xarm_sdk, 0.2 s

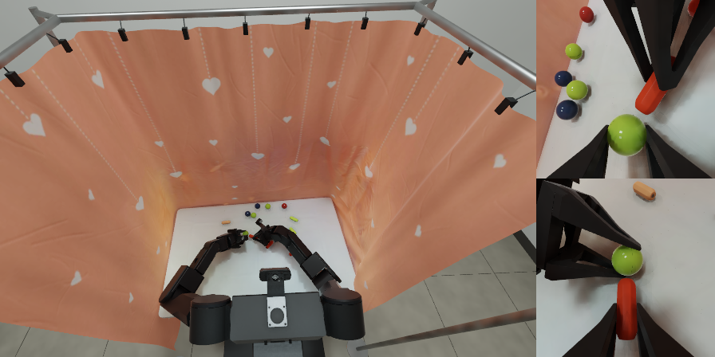R 444 86 42, 18 77 -61, 84 -44 -31, 17. L 467 145 35, 55 -62 -56, -80 -19 -57, 33. Camera -117 26 1252, 63 -2 -78, -3 -100 -1
right.set_servo_cartesian([443.6, 86.4, 41.8, -153.6, -46.7, 42.5])
right.set_gripper_position(146)
left.set_servo_cartesian([467.4, 145.2, 34.5, -134.7, -37.3, -107.9])
left.set_gripper_position(282)

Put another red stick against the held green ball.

right.set_servo_cartesian([444.3, 86.7, 40.4, -154.3, -46.3, 43.1])
right.set_gripper_position(26)
left.set_gripper_position(220)
